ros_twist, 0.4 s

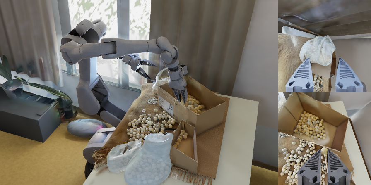R 650 -69 223, 25 16 -96, 93 -31 19, 25. L 359 268 174, 93 1 -37, 37 -2 93, 119. Camera 880 -1466 1232, -28 78 -56, 94 34 0

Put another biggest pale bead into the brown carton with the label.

right_twist: {linear: {x: 0.033, y: 0.065, z: 0.065}, angular: {x: 0.17, y: 0.01, z: -0.19}}
right_gripper: {position: 0.022}
left_twist: {linear: {x: 0.000, y: 0.000, z: 0.000}, angular: {x: 0.00, y: 0.00, z: 0.00}}
left_gripper: {position: 0.119}
